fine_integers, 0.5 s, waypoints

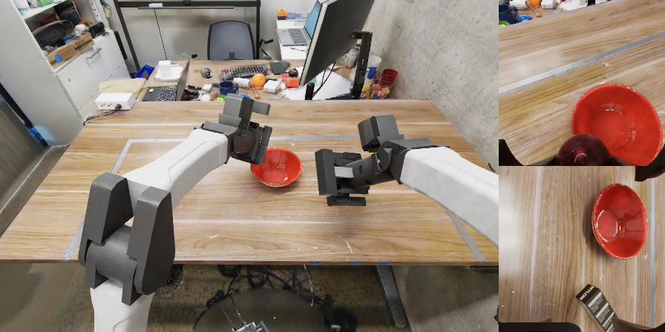R 438 -192 123, 44 36 -82, 88 2 48, 73. L 541 39 125, 70 -29 -65, -39 -92 0, 53. Camera 25 36 634, 69 1 -73, 0 -100 -2
43801,-19239,12256,19334,21820,9019,7287,54111,3851,12481,26599,-5444,12257,5311

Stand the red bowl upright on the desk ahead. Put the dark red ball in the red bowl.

40971,-22907,12053,19869,21701,8707,7400,56098,-1143,8059,27001,-6005,11180,1264
